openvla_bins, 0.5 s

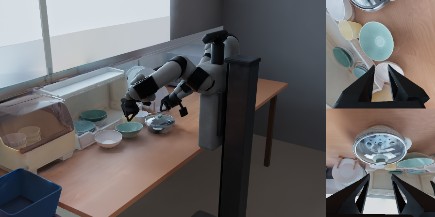R 7 -1 2086, -53 54 65, -59 32 -74, 52. L -181 46 1968, -18 75 64, 42 64 -64, 33. Base. Camera 858, 0 -94 -34

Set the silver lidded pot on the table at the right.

129 126 128 129 129 129 148 128 128 128 128 128 128 97 128 128 128
